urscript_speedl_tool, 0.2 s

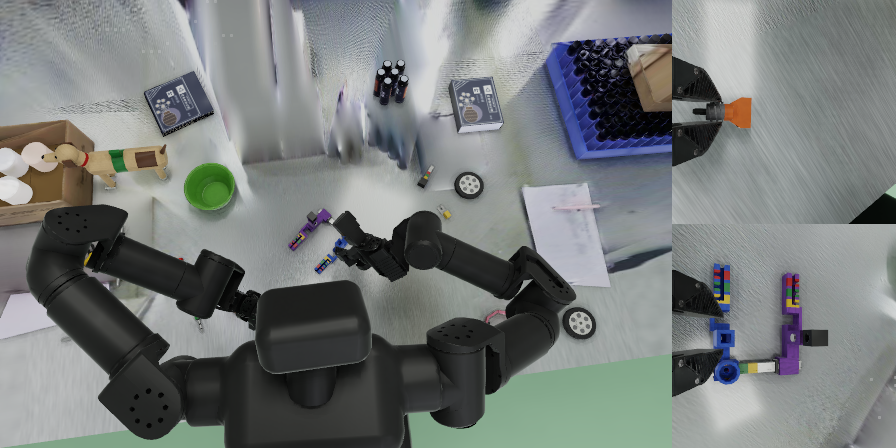R 21 1117 287, -38 87 33, 68 1 74, 30. L -163 1158 90, 30 94 -12, -43 2 -90, 20. Camera 1224, -1 96 30, 100 1 0

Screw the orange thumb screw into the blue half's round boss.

speedl(in_tool([0.000, 0.000, 0.000, 0.00, 0.00, 0.00]), a=5) # right
rq_move(182) # right
speedl(in_tool([-0.005, 0.001, 0.005, 0.00, 0.00, 0.00]), a=5) # left
rq_move(255) # left
